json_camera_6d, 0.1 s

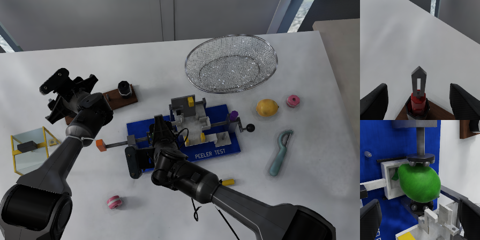R -46 59 806, -12 -15 98, -18 -97 -17, 78. L -326 -73 843, -65 -23 72, 62 -72 32, 64. Camera 893, 0 -41 -91
{"right": {"position": [-0.046, 0.059, 0.806], "rotation": [-0.976, 0.199, -0.088, -0.182, -0.969, -0.170], "gripper": 0.078}, "left": {"position": [-0.326, -0.073, 0.843], "rotation": [-0.444, -0.657, -0.609, 0.619, -0.716, 0.323], "gripper": 0.064}}

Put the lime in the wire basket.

{"right": {"position": [-0.052, 0.046, 0.844], "rotation": [-0.977, 0.194, -0.092, -0.176, -0.968, -0.177], "gripper": 0.078}, "left": {"position": [-0.297, -0.056, 0.813], "rotation": [-0.446, -0.678, -0.585, 0.627, -0.703, 0.336], "gripper": 0.065}}
